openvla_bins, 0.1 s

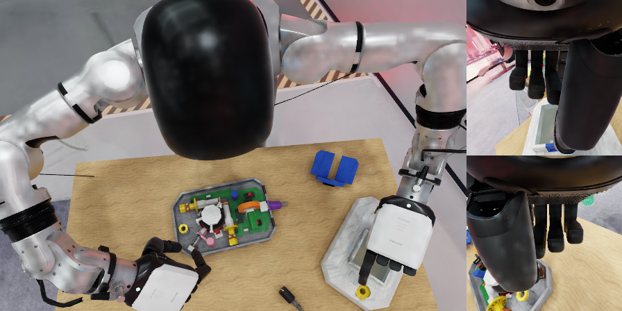R -100 202 600, 4 -20 98, 88 47 7, 23, tips 5 97 210, -10 165 199, -14 78 131, -32 80 122, -51 87 115. L 303 209 596, -3 39 92, 61 -72 33, 98, tips -45 -58 179, -69 -216 175, -50 -79 119, -66 -79 108, -83 -84 96. Camera 895, 0 -40 -92

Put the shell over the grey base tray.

128 128 128 128 128 128 73 128 128 128 128 128 128 128 128 128 128 128 128 128 128 128 127 128 128 128 128 128 254 128 128 128 128 128 128 128 128 128 128 128 128 128 128 128
